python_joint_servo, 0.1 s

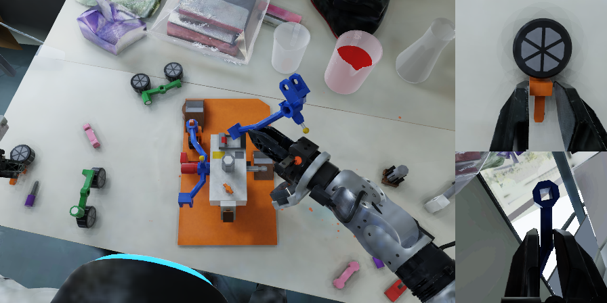R joints -49 -82 54 -25 -74 2 -13, 309 -53 215, 53 84 -12, -73 52 45, 10. L joints -35 78 -29 40 -44 58 -43, 242 423 28, 26 1 -96, 4 -100 0, 18. Camera 83 -44 682, 37 6 -93, 16 -99 0
right.servo_j([-0.863, -1.437, 0.945, -0.441, -1.290, 0.036, -0.221])
right.gripper.move(0.010)
left.servo_j([-0.617, 1.369, -0.503, 0.699, -0.774, 1.006, -0.754])
left.gripper.move(0.018)

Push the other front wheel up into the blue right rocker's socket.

right.servo_j([-0.856, -1.454, 0.938, -0.446, -1.334, 0.061, -0.242])
right.gripper.move(0.000)
left.gripper.move(0.005)
